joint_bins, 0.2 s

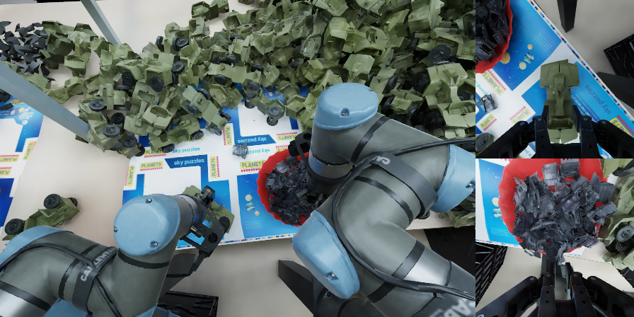R joints -45 -77 -124 -89 93 20, 277 -198 156, -26 -21 -94, 42 -90 9, 20. L joints -104 -61 -148 -50 89 107, 237 101 101, 13 -8 -99, -85 50 -16, 42. Camera 188 2 683, 34 2 -94, 7 -100 0

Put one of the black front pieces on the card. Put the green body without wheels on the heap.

128 126 120 137 128 127 58 125 113 120 151 128 125 122
